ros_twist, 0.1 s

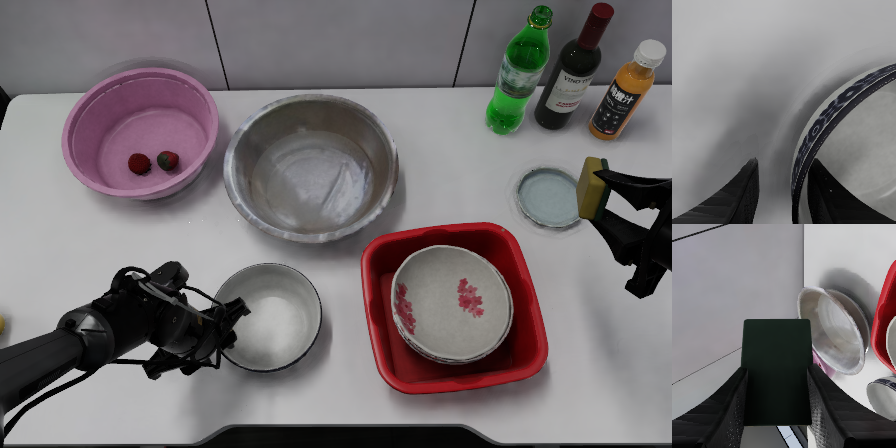R 307 -256 310, 76 50 -42, -52 8 -85, 34. L 215 186 51, 8 -12 -99, 57 -81 14, 30. Camera 2 1 846, 45 3 -89, 2 -100 -2

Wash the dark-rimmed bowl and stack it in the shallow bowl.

right_twist: {linear: {x: 0.000, y: 0.000, z: 0.000}, angular: {x: 0.00, y: 0.00, z: 0.00}}
right_gripper: {position: 0.000}
left_twist: {linear: {x: 0.000, y: 0.000, z: 0.000}, angular: {x: 0.00, y: 0.00, z: 0.00}}
left_gripper: {position: 0.026}
